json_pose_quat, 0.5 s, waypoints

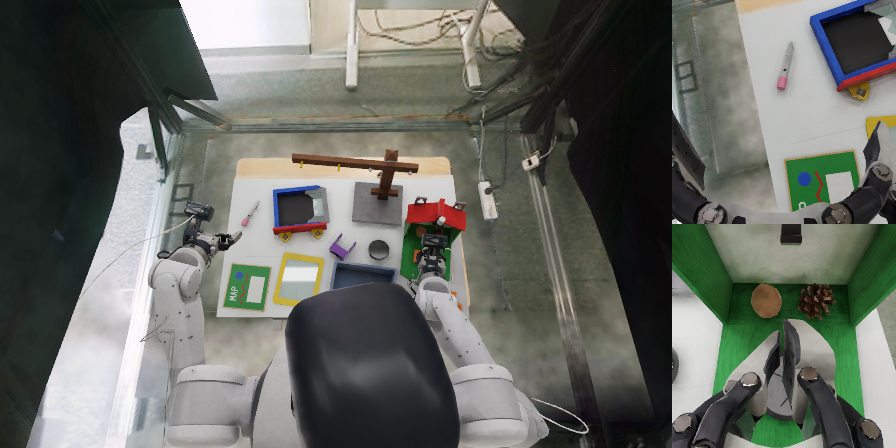R 442 -268 82, 87 -13 -47, -14 -99 0, 0. L 455 358 211, 79 -18 -59, -23 -97 -1, 126. Camera 29 17 1239, 39 1 -92, 0 -100 -1
{"right": {"position": [0.442, -0.268, 0.082], "rotation": [0.037, 0.855, -0.063, 0.514], "gripper": 0.000}, "left": {"position": [0.455, 0.358, 0.211], "rotation": [0.048, 0.885, -0.106, 0.450], "gripper": 0.126}}

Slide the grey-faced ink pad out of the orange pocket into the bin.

{"right": {"position": [0.456, -0.267, 0.063], "rotation": [0.038, 0.842, -0.062, 0.535]}}
